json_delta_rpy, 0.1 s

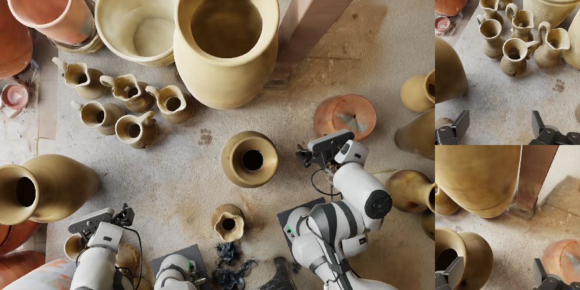R 352 -355 592, 49 0 -87, 0 -100 0, 89. L 367 325 599, 45 -2 -89, -1 -100 2, 82. Camera 410 -59 1612, 4 0 -100, -35 -94 -1

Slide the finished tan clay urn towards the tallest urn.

{"right": {"grip": 1.00}, "left": {"position": {"x": 4.1, "y": -10.7, "z": 1.4}, "rotation": {"roll": -0.4, "pitch": 0.8, "yaw": -0.3}, "grip": 0.83}}
